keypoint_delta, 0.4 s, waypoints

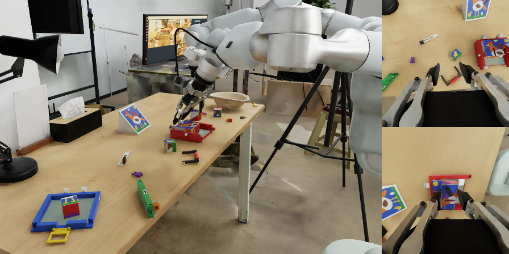R 23 387 1297, 0 100 2, 90 1 -44, 38. L -39 342 1033, -44 85 27, 46 -5 89, 46. Camera 484, 0 33 94, 100 0 0

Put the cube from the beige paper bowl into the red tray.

R499503497509500492490500501 L500500500502500504498500496
